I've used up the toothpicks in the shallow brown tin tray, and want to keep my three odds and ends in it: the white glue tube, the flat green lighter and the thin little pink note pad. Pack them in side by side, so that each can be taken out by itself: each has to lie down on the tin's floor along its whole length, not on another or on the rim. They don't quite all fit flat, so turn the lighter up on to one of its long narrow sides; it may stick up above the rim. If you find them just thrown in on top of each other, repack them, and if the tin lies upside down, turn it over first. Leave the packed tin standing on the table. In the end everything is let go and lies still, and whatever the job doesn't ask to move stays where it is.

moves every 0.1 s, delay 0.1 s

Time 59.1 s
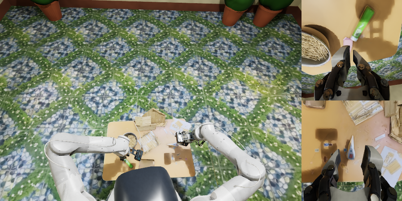C561 R554794328432573498493497600045e623706267 L465806304499600494471494405014e406694292

L482514505502505499521
L487510502501502500512
L489509501501502500517
L491510503501503500515
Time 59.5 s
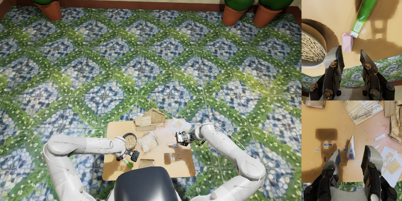C561 R554794328432573498493497600045e623706267 L461810306500600497466497406037e403695291

L489511501500502500510
L492508501501502500500
L494505500
L496505501
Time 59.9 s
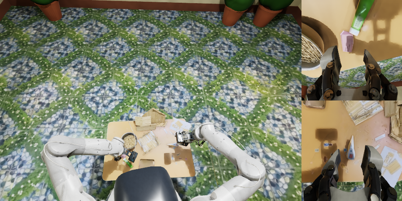C561 R554794328432573498493497600045e623706267 L457813307500600498463498407049e402696290

L495506501500501500500
L494506502501502500500
L494506501
L495505500
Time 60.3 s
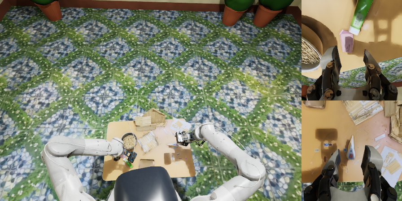C561 R554794328432573498493497600045e623706267 L456815307500600499461499408049e402697290

L497503500
hold
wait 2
L501503501
L503505501
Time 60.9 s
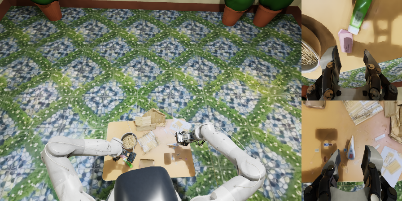C561 R554794328432573498493497600045e623706267 L455816308500600499461499408049e402698290

L503504501
L504504501
L505505502
L505504501
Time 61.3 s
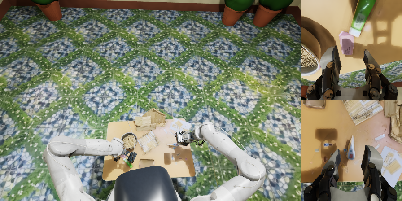C561 R554794328432573498493497600045e623706267 L456818308500600499461499408049e403699291

L504504501
L503506500500501500500
L502505500
L502504500
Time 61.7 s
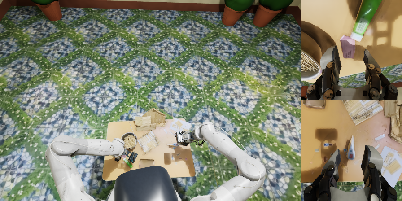C561 R554794328432573498493497600045e623706267 L457820308500600499460499408049e404701292

L501504500
L501505500
L500504500
L501504500
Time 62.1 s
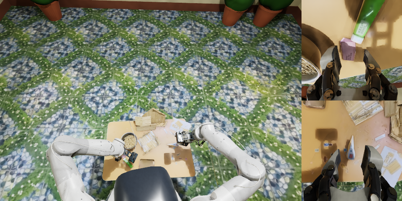C561 R554794328432573498493497600045e623706267 L457822308500600499460499408049e405702292

L501504500
L500500500
L500500500
hold
hold
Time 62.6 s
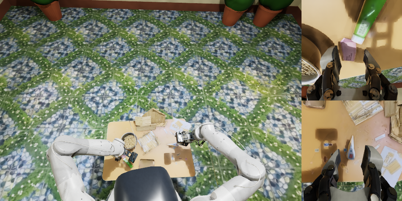C561 R554794328432573498493497600045e623706267 L457822308500600499461499408049e405702292

L501500500500500500494
L501500500500500500494
L499500500500500500488
L498500501500500500488
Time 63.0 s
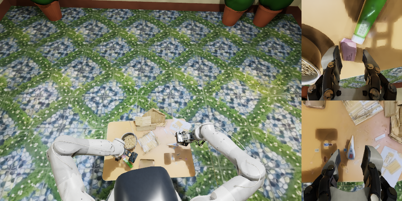C561 R554794328432573498493497600045e623706267 L457822308500600499460499408043e405702292

L497500501500500500488
L497500501500500500488
L497500500500500500488
L498500500500500500488
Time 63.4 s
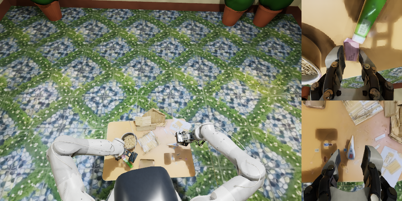C561 R554794328432573498493497600045e623706267 L457822309500600499460499408028e405702292

L498500500500500500488
L498500500500500501494
L498500500500500501494
L500500500500500500494
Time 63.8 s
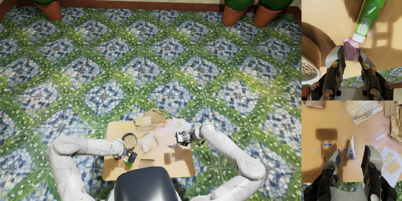C561 R554794328432573498493497600045e623706267 L457822309500600499460499408027e405701292

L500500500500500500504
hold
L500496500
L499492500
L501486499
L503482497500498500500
